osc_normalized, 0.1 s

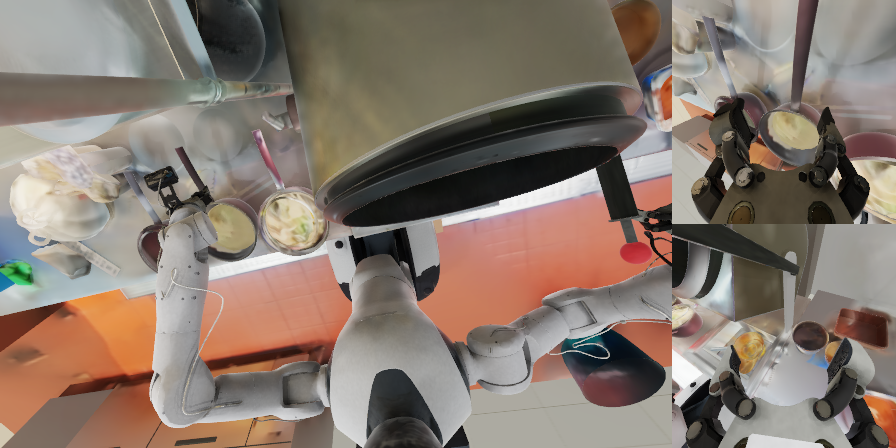R 353 -549 402, 84 48 -27, 49 -87 -1, 121. L 500 462 193, 18 44 -88, 8 -90 -43, 90. Camera 641 -74 956, -39 18 -90, -28 -96 -7

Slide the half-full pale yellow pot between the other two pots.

[0.000, 0.000, 0.000, 0.000, 0.000, 0.000, -1.00, -0.024, 0.002, 0.136, -0.031, -0.038, -0.013, -1.00]
